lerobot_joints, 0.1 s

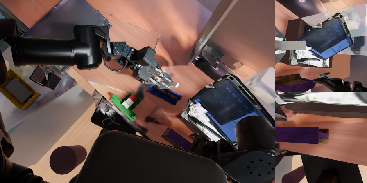R joints -78 -60 105 -148 69 -64 47, 163 -152 152, 6 17 -98, -95 31 0, 54. L joints -61 49 -95 -105 47 0 -36, 344 -18 176, -15 -90 -42, -99 17 -1, 16. Camera 154 28 853, 19 6 -98, 31 -95 0
{"right_j1.pos": -78.0, "right_j2.pos": -59.9, "right_j3.pos": 105.1, "right_j4.pos": -148.2, "right_j5.pos": 69.4, "right_j6.pos": -63.6, "right_j7.pos": 46.8, "right_grip.pos": 50, "left_j1.pos": -61.2, "left_j2.pos": 49.2, "left_j3.pos": -95.0, "left_j4.pos": -104.8, "left_j5.pos": 46.9, "left_j6.pos": -0.4, "left_j7.pos": -35.6, "left_grip.pos": 15}

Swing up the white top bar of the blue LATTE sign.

{"right_j1.pos": -78.0, "right_j2.pos": -59.9, "right_j3.pos": 105.1, "right_j4.pos": -148.2, "right_j5.pos": 69.4, "right_j6.pos": -63.6, "right_j7.pos": 46.8, "right_grip.pos": 50, "left_j1.pos": -52.2, "left_j2.pos": 49.5, "left_j3.pos": -92.6, "left_j4.pos": -93.1, "left_j5.pos": 51.2, "left_j6.pos": -21.6, "left_j7.pos": -43.5, "left_grip.pos": 10}
